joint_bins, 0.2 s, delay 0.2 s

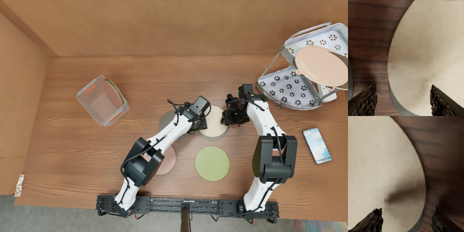R joints 0 123 86 -58 -16 -10, 385 -206 23, -5 28 -96, 16 -95 -28, 46. L joints -38 130 97 -45 10 -50, 359 -66 23, 4 -26 -96, 17 -95 27, 49. Camera 152 -10 945, 27 7 -96, 3 -100 -6

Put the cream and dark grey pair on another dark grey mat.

129 129 128 129 128 129 128 127 130 130 128 128 127 133
